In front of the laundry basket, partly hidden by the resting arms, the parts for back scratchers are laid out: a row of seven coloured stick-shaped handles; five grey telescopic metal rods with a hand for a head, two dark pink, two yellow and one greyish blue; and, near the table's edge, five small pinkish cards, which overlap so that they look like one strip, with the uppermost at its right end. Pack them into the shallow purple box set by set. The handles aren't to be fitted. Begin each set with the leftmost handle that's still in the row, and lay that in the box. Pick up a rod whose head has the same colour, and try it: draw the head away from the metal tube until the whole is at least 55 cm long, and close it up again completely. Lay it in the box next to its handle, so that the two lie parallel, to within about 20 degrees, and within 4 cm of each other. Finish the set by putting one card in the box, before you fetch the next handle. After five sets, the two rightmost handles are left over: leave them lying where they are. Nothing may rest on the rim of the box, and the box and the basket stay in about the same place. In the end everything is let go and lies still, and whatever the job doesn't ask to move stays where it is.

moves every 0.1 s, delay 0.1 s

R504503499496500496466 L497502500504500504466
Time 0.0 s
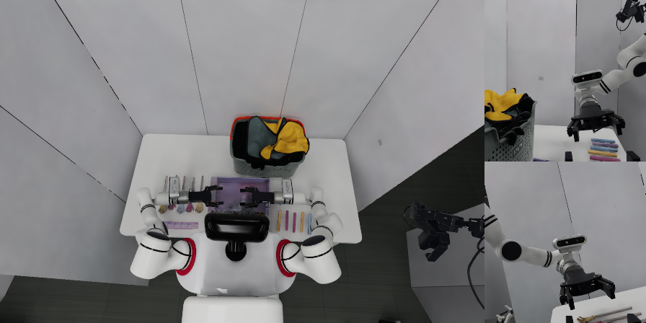C563 R497775346400500501501520598063e576742304 L477775348599508509509498400063e418747300

R509505497492500491466 L494505501508500508466
R520512494486502483478 L489510501515500515478
R527517492481504476495 L485514501522501521495
R532520491480507473500 L483516501524503524500
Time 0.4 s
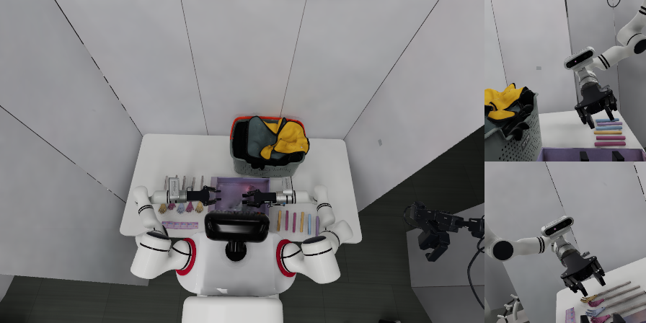C563 R501777344401516500506538592030e584741297 L474778349597521511507518402030e417748296

R534520491479508471500 L482517501524505526500e490502479
R535520491480510471500 L481517502524508527500e486500481
R535519493482512471500 L478517502523509527500
R535519491483515471500 L478517502521511528500
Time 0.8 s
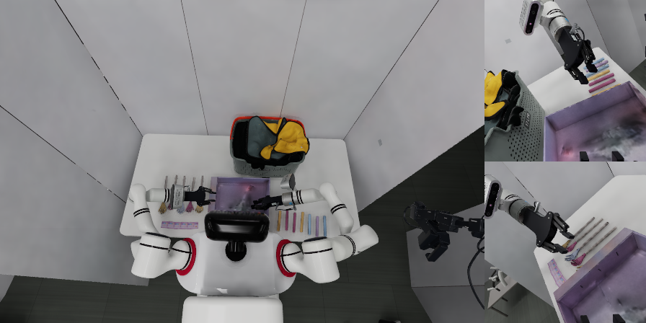C563 R513785339415553501537560571030e600730290 L467784350585550515485552416029e414749289

R534517492484516471500 L479516501520513528500
R534517493486517472500 L479516502518516528500
R534516494489517472500 L479516502516517528500
R533515493491519472500 L479515503515519528500e485493502
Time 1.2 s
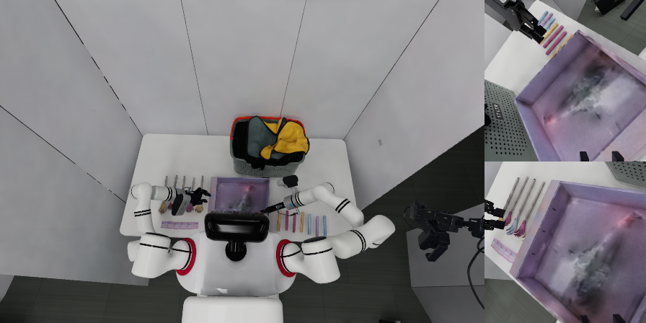C563 R526792334443582500576553537030e607716295 L458791351564575519446561442029e411748287

R532514494492520472500 L479514503514520528500e486492504
R532515494495520472500 L478514504512521529500
R530515493497521473500 L479514504509522528500
R522531493498517478500 L480515504506523527500
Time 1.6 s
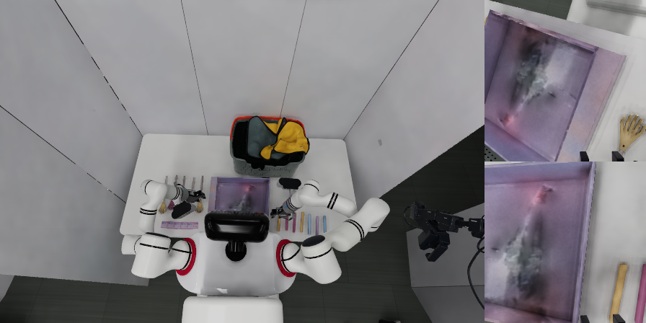C563 R540799330480598500598520500030e603711306 L450798352536591520412540474029e407746290

R516546495500512483500 L481517504505522526500
R506541496500506491500 L488518505503515518500
R498529498 L495520506501508510500
R498515500 L499512504500504504500
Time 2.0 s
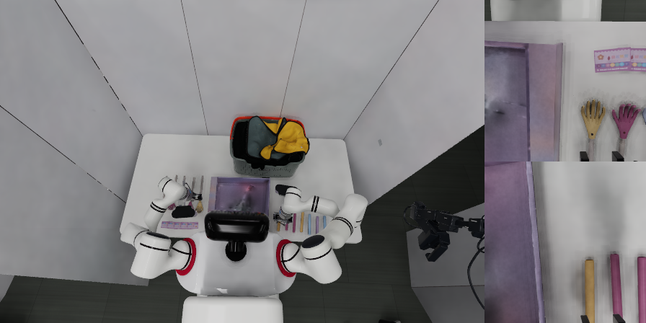C563 R546814328500600500599500485030e595720311 L443805353512597520401512501029e407744296

R500505498 L501503501
hold
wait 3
R499503498
R497505497500501500500
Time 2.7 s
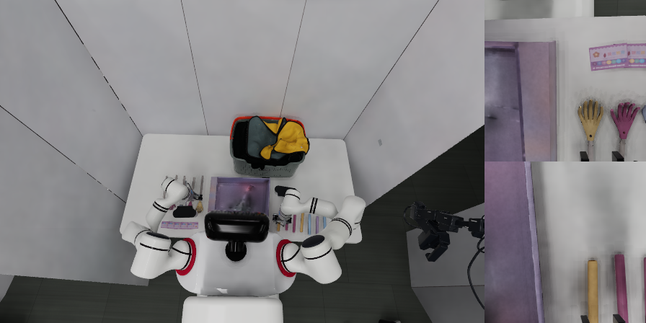C563 R546817328500600500599500485030e594723310 L443807354511597520401510503029e407744296

R497505496
R498505496
R498505496
R497505496
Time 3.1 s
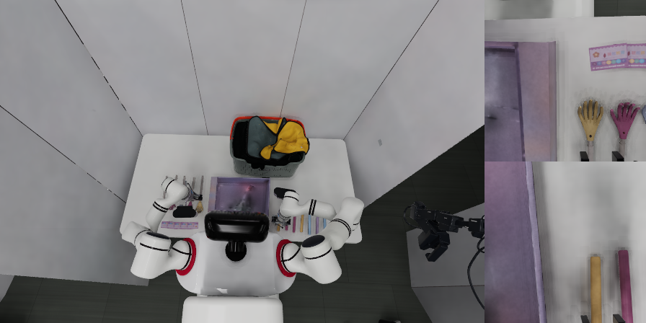C563 R545819326500600500599500484030e593724310 L443807354511597520401510503029e407744296

R498506498
R499507499
R500506499
R500506499
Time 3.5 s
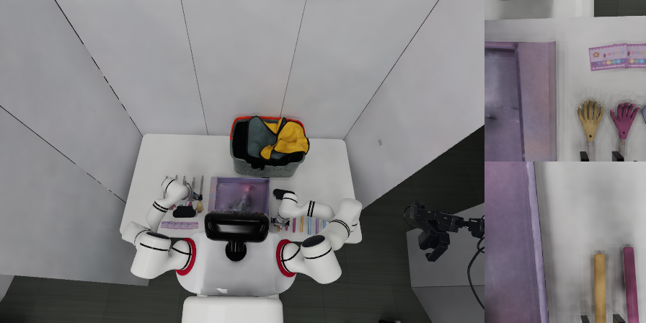C563 R544821325500600500599500484030e592726309 L443807354511597520401510503029e407744296

R500507500
R500507500
R500505500
R500503500
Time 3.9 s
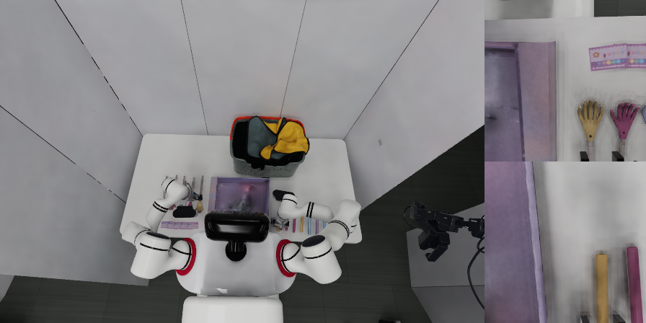C563 R544823325500600500599500484030e592727308 L443807354511597520401510503029e407744296

R500503500
R500503499
R500503499
R500503500
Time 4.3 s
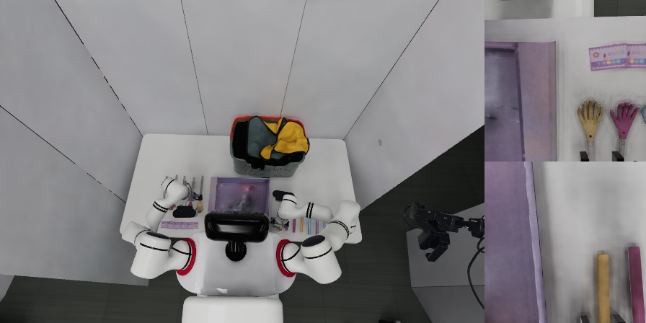C563 R544825325500600500599500484030e592728308 L443807354511597520401510503029e407744296

R500503500
R500503500
R500500500
hold
R500499500
R500498500
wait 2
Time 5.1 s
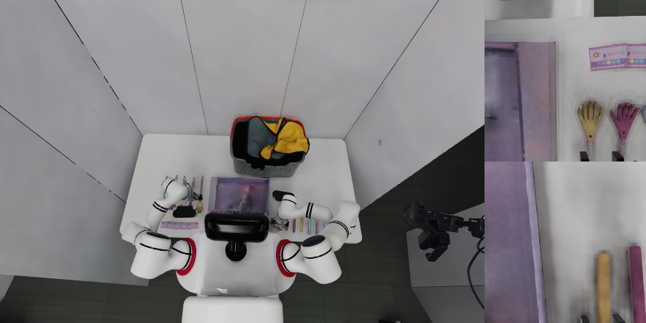C563 R544825325500600500599500484029e592728308 L443807354511597520401510503029e407744296

hold
hold
R500500500500500500471
R500501500500500500471
R500501500500500500484
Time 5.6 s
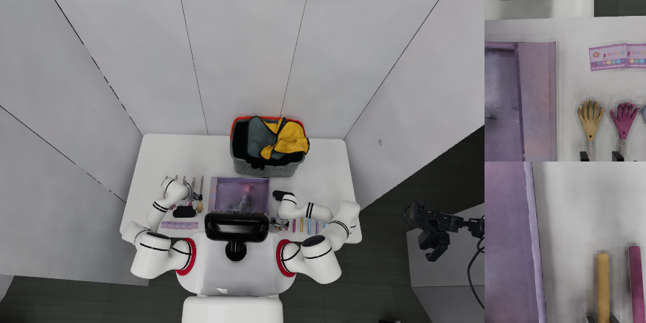C563 R544825325500600500599500484014e592728308 L443807354511597520401510503029e407744296

R500501500500500500490
R500491500500500500490
R500481500500500500490
R499461503500498500490
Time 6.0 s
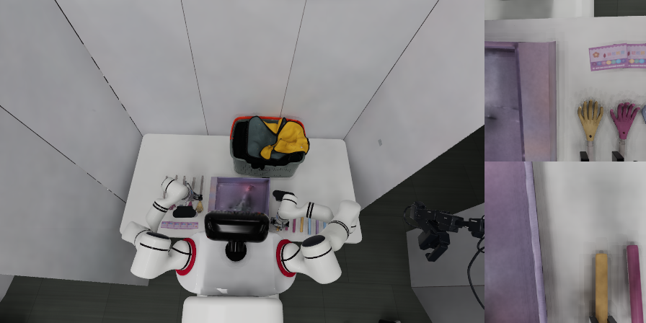C563 R544822325500600500599500484011e592726309 L443807354511597520401510503029e407744296

R499446504500496500490
R487457517502481499490
R476474528502467499490
R466488534502463500490
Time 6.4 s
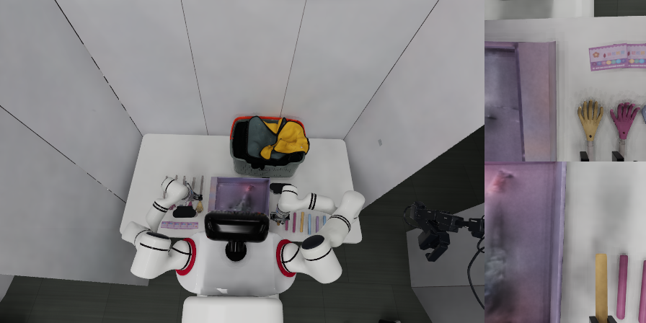C563 R541805329501600501600499504011e590719316 L443807354511597520401510503029e407744296

R465496534502463500490
R465499532502463499490
R465499532502463499490
R464500532502463499490
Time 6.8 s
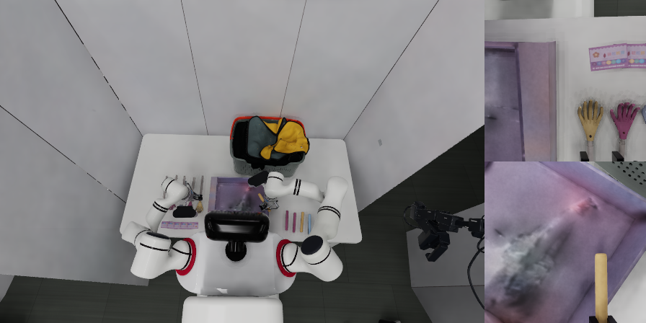C563 R528803344501600504582497557011e577714327 L443807354511597520401510503029e407744296

R464500532502463499490
R464500532502463498490
R465500532502463498490
R467516528501466498490 L500505501500500499500
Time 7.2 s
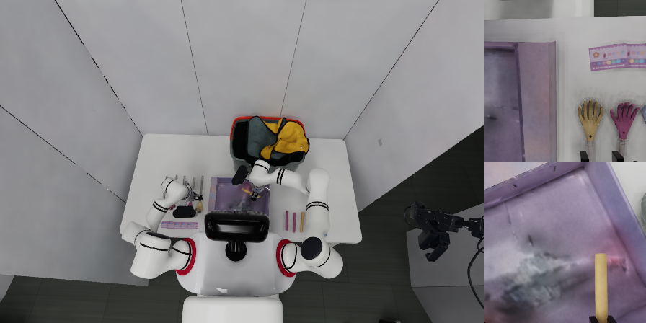C563 R515803359500600507538494592011e562712333 L443807354511597520401510503029e407744296

R470531525501471498490 L500509501
R482542512500484499490 L501518501500499497500
R490546502500496500490 L502524502501498496500
R498534498 L501521500500498497500
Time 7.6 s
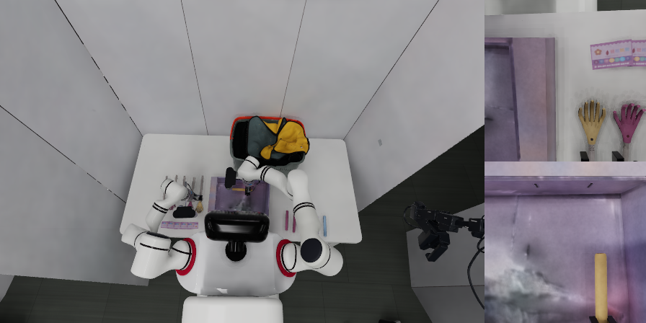C563 R506816369500600508505492600011e547715332 L443812355513597521401513503029e407745294

R498519497 L502514500
R499508499 L502506501
R500503499 L502502500
hold
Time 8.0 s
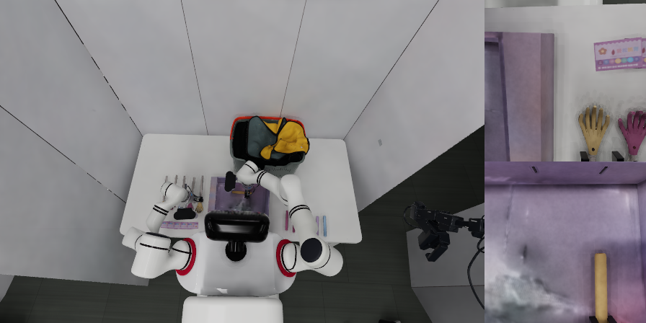C563 R506823369500600508505492600011e542719330 L443817355515597521401515501029e408746292

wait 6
R500499500500500500514
R500499500500500500514
R500491499500499500511
R501483499
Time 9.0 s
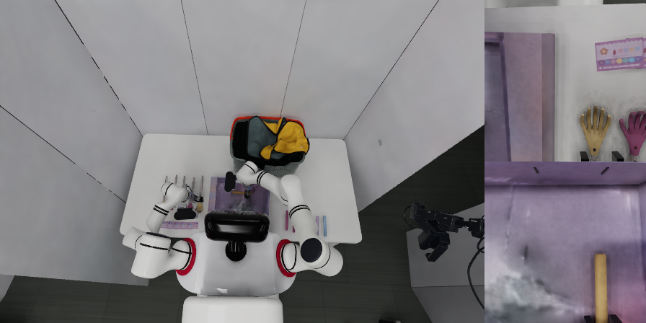C563 R506823368500600508505492600023e543719330 L443817355515597521401515502029e408746292

R502466499
R503453498
R509445492499500505500
R516443485498500509500
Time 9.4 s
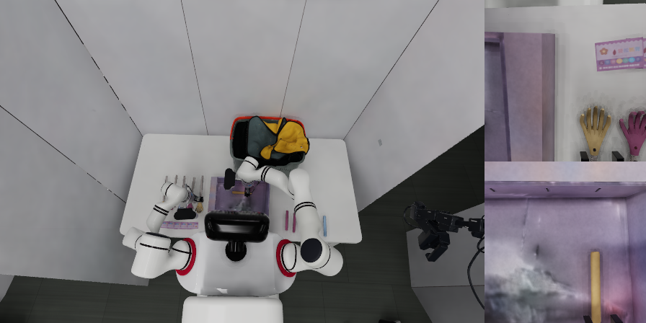C563 R505808365498600507504493600024e552713333 L443817355515597521401515502029e408746292

R528454480496500512500
R531463476495500514500
R527477481496501510500
R518485488498501507500
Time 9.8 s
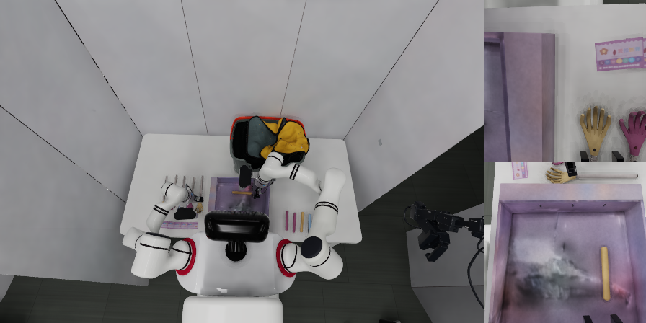C563 R514791356481598502503499600024e575707331 L443817355515597521401515502029e408746292

R507492494499501504500
R503497499
hold
hold
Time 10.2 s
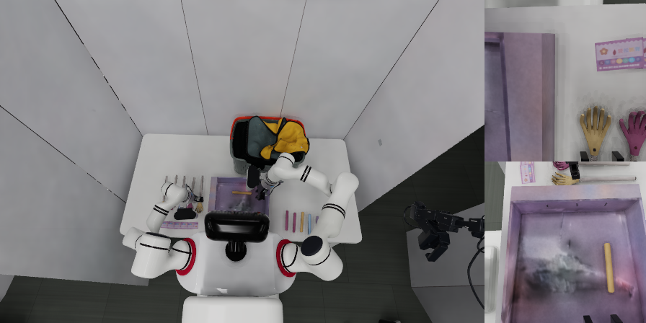C563 R517788354476597501504500600024e583706327 L443817355515597521401515502029e408746292

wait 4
L501501501500500499500
L503503502
L504503503
L504501503
L503502502
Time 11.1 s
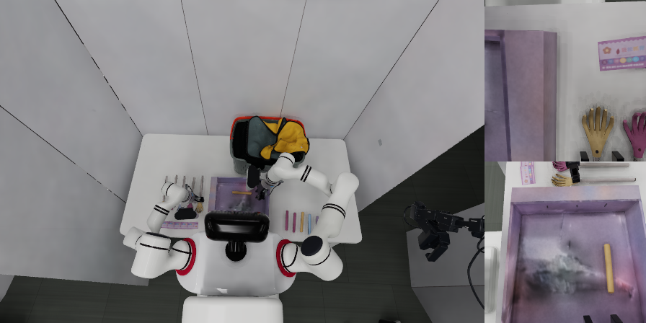C563 R517788353476597501504500600024e583706327 L444819355516597520401516501029e409746292

L502505502
L501506501
L501505501
L500505500
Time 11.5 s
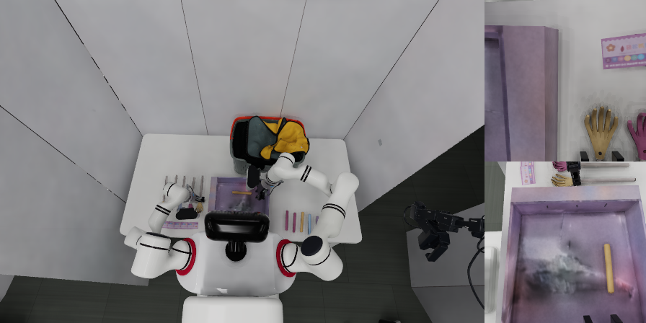C563 R517788353476597501504500600024e583706327 L445820356516597521401516502029e409746292

L500506500
L500504500
L500502500e495497501
L500502500e495497501
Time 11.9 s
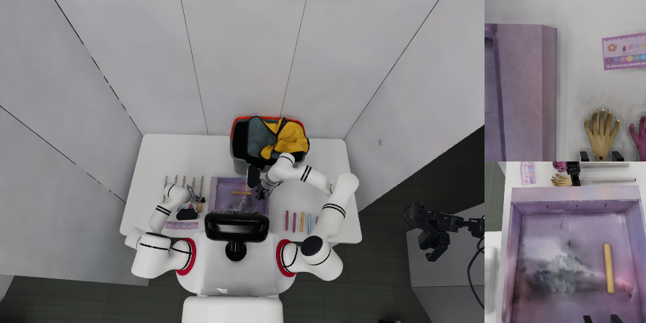C563 R517788353476597501504500600024e583706327 L445822356516597521401516501029e410747292

L499502501
L500501502
L500501501
L501501501
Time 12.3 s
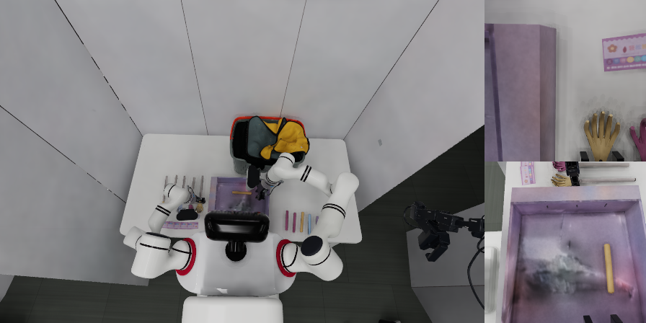C563 R517788353476597501504500600024e583706327 L445823356516597520401516501029e409746292

L500502501
L500503501
L500500500
hold
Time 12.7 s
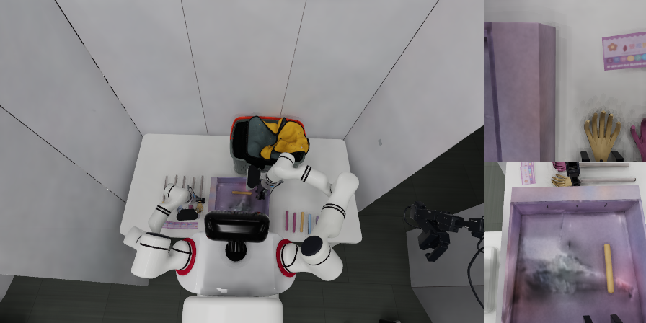C563 R517788353476597501504500600024e583706327 L445824356516597521401516502028e409746292

L500499500
L500498500
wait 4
R500500500500500500510 L500500501500500497471
R500500500500500500510 L500502501500500494471
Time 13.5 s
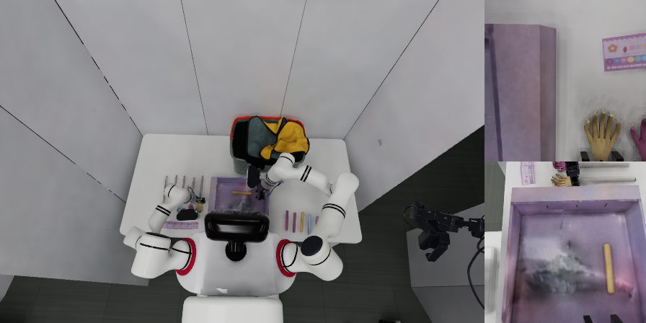C563 R517788353476597501504500600025e583706327 L445823356517596520401517502022e409746292

R500500500500500500506 L498503500500499496484
L498502499
L499492499
L498482499
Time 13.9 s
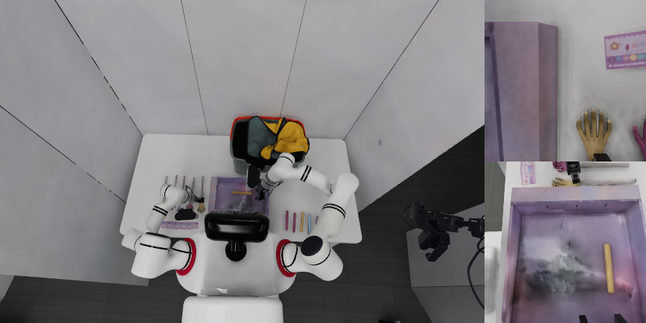C563 R517788353476597501504500600033e583706327 L445824356521596521402521502000e408746291

L500500500
L500500500
L501497497
L500496500
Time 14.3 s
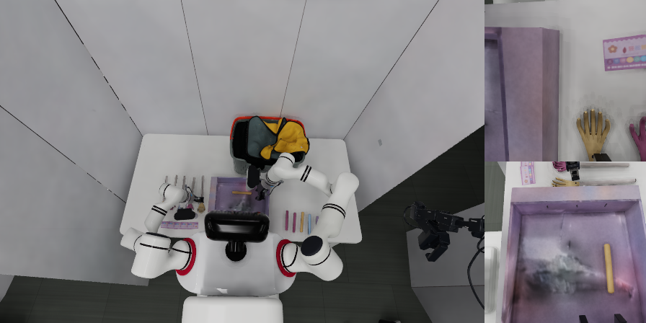C563 R517788353476597501504500600033e583706327 L445821356521596520402521501000e407745291

hold
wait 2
L500500501500500505538
L500500501500500510538
L503499502500502512528
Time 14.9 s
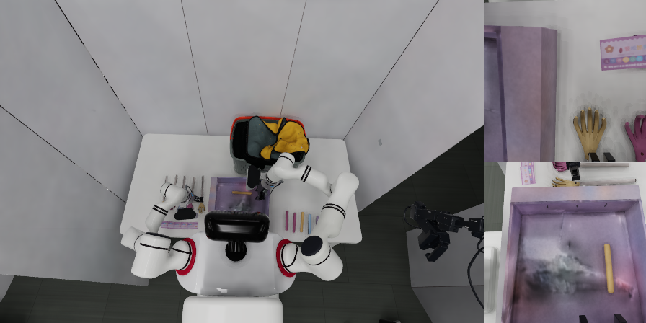C563 R517788353476597501504500600033e583706327 L444820356516597520401516500019e408745292

L502500502499502514509
L502506503500501508500
L503511503
L499512501e497498503
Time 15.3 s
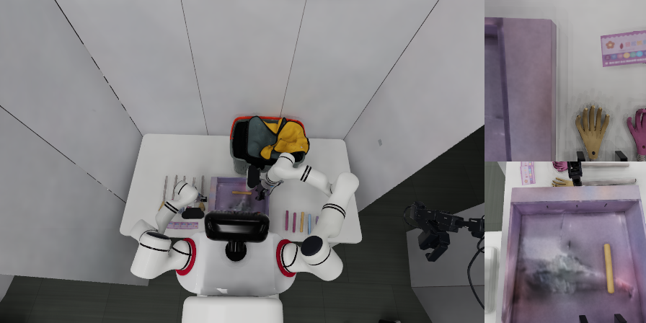C563 R517788353476597501504500600033e583706327 L445822357503598521400503502037e413746297

L501509500e496496504
L500504501
hold
hold
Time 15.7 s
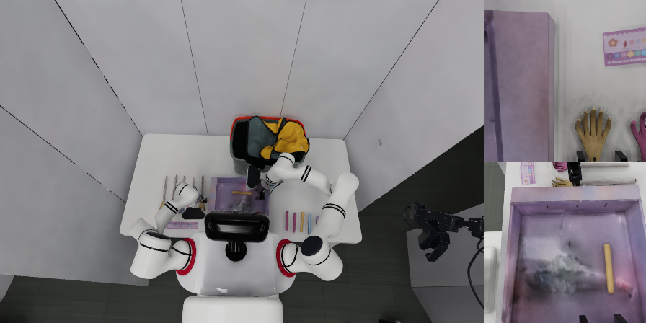C563 R517788353476597501504500600033e583706327 L445824357503598521400503502037e412745298

hold
L500502500500500501462
L500502500500500501462
L501501500500500500476
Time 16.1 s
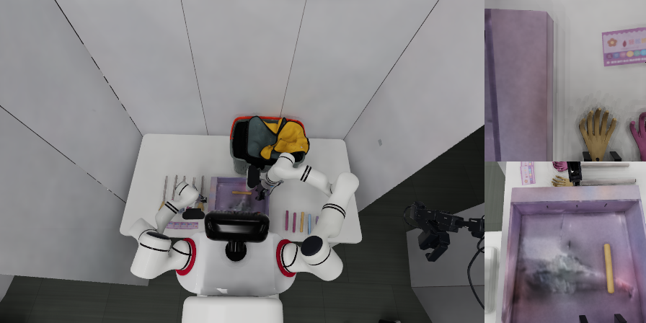C563 R517788353476597501504500600033e583706327 L445824357502598521400502501019e412745298

L501502500500500500486
L501501500500500500486
L501501500500500500486e497498502
L501501499
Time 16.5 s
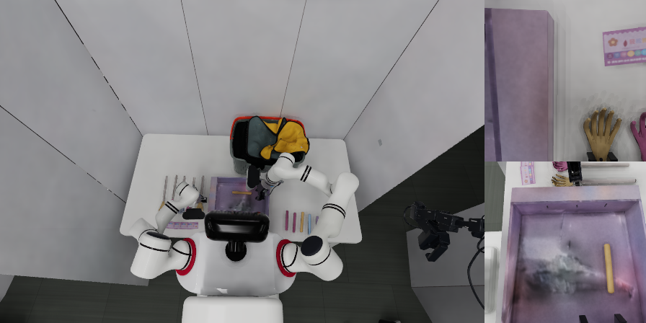C563 R517788353476597501504500600033e583706327 L445824357502598521400502501015e412745298

L500501499
hold
hold
L499492499
L497483499
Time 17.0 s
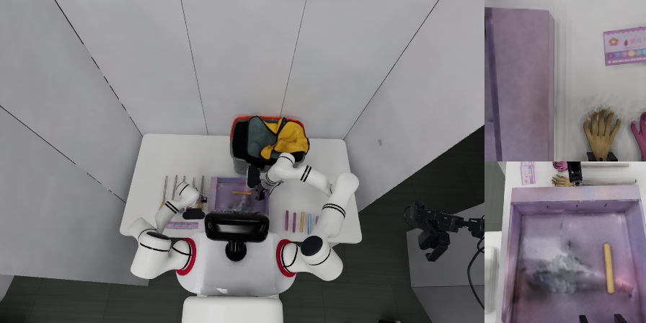C563 R517788353476597501504500600033e583706327 L445824357502598521400502501015e411745298

L493463501500501500490
L491448501500502500490
L505455502499515502490
L520468501497528503490
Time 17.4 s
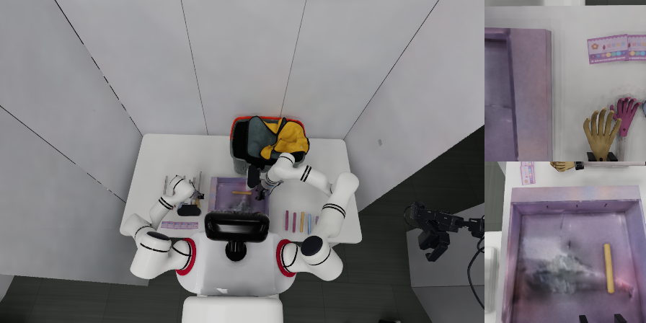C563 R517788353476597501504500600033e583706327 L443811357503598520400503503015e407741302

L531482502498533502490
L532492502498533501490
L534496500498533501490
L534495501499534500490
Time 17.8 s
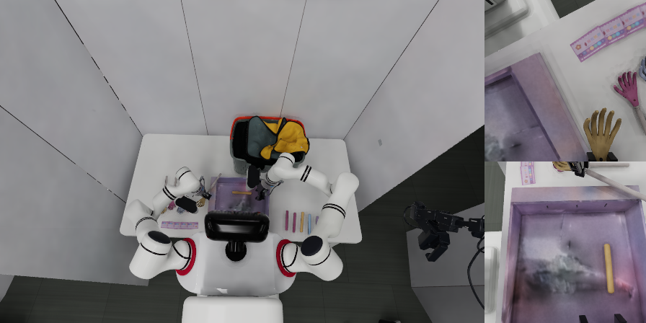C563 R517788353476597501504500600033e583706327 L456802356509599513415501552015e409734314

L535495501500534500490
L534495501500533499490
L536496500500534498490
L536496500501534498490
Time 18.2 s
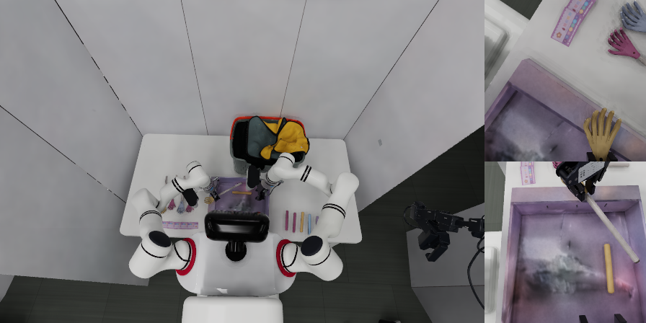C563 R517788353476597501504500600033e583706327 L468801356514599507446501584015e414730321

L535496500502532497490
L532496500502530497490
R499505500 L523497500501521498490
R497511500 L517498500501513498490
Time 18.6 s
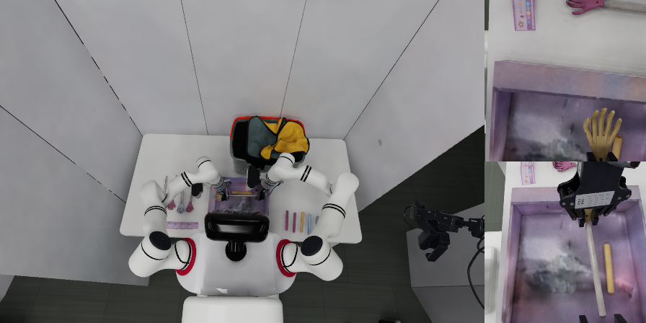C563 R517788354476597501504500600033e583707327 L483799355520598501495501600015e421726327

R495523499 L507499500500506499490
R493530499 L502500499
R494525498
R495517498
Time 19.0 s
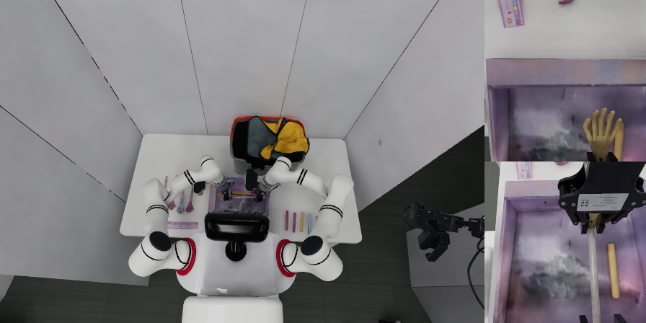C563 R515797354476597501504500600033e581711327 L486799355521598499503500600015e423725328

R497509499
R500504499
hold
hold
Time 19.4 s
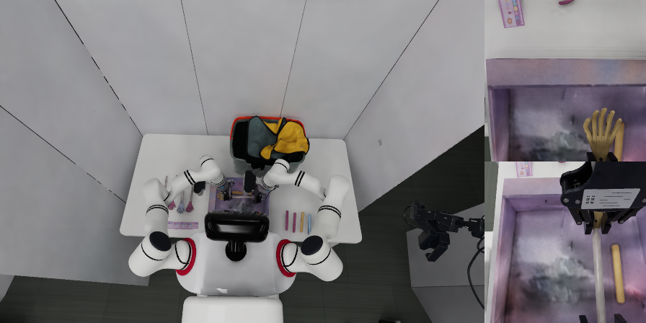C563 R513800353476597501504500600033e579713327 L485799355521598499503501600015e423725328

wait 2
R500501501500500500467
R500501500500500500467
R500500500500500500480
R500500500500500500493
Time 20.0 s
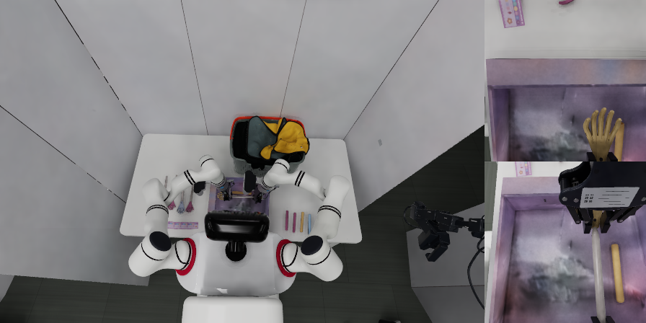C563 R514800354476597501504500600008e579713327 L486799355521598499503500600015e423725328

R500500499500499500493
R500500500500499500493
R505500500 L495500500
R510500499 L490500501
R523500500 L476500501
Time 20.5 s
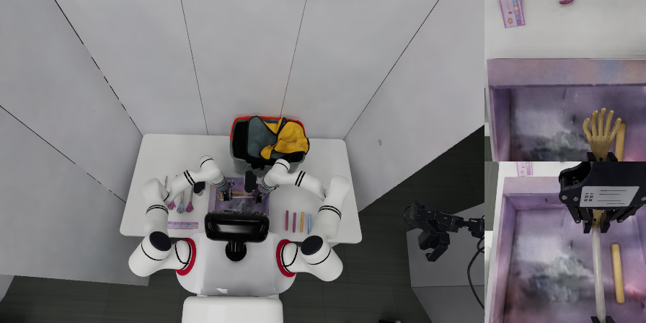C563 R514800353475597501503500600008e581713326 L485799354522598499504501600014e422725328

R533500500 L466501502
R543501500 L456502502
R546500500 L451502501
R548500500 L448502501
